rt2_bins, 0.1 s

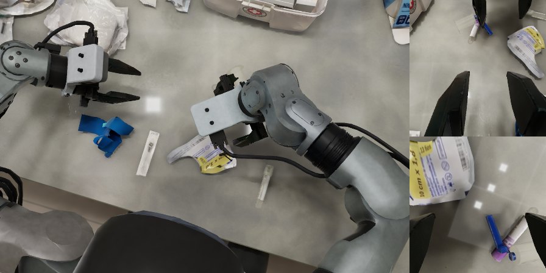R 244 6 53, -20 27 -94, 79 61 0, 81. L 238 167 110, 20 -83 -52, -96 -26 4, 35. Camera 155 4 714, 7 5 -100, 31 -95 -2

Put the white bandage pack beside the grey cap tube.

0 117 127 128 128 128 128 0 128 128 128 128 128 128 145
